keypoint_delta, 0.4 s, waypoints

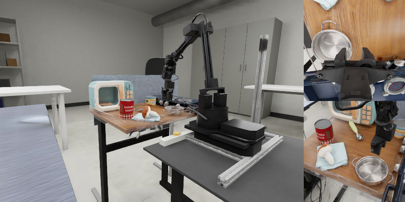R 81 136 856, -1 100 3, -52 -3 86, 34. Camera 208, 0 17 99, 100 -1 0

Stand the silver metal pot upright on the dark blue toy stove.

R505515501504499491501501499
